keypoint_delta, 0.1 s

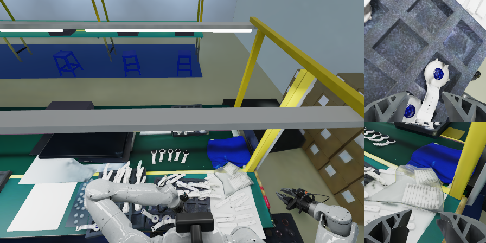R 551 905 357, -41 57 71, 85 -3 52, 32. L 27 1080 300, 38 92 -8, 55 -30 -78, 34. Camera 1178, 1 71 71, 100 -1 0

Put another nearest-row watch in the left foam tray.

R500500500504500502496500498 L518498478456518489467507509
